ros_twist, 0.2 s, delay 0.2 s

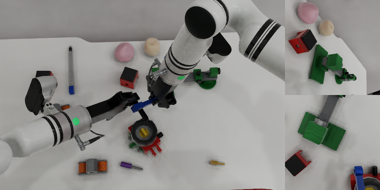R 398 -8 163, 5 22 -97, -85 -50 -15, 10. L 386 48 189, 50 -72 -49, 13 -49 86, 16. Camera 95 37 796, 45 -2 -90, -5 -100 0

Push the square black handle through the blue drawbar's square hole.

right_twist: {linear: {x: 0.000, y: 0.005, z: 0.002}, angular: {x: 0.01, y: 0.00, z: 0.00}}
right_gripper: {position: 0.000}
left_twist: {linear: {x: -0.026, y: 0.040, z: 0.024}, angular: {x: 0.00, y: 0.00, z: 0.00}}
left_gripper: {position: 0.015}
